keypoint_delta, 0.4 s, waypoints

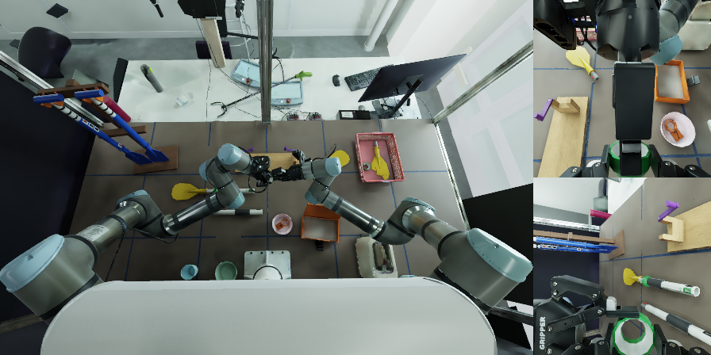R 13 955 318, -87 49 0, 49 87 0, 50. L 5 954 317, 49 87 -1, 0 -1 -100, 50. Camera 1276, -1 95 32, 100 1 0

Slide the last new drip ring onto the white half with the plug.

R500500500519535500481465500 L500500500500500535500500465
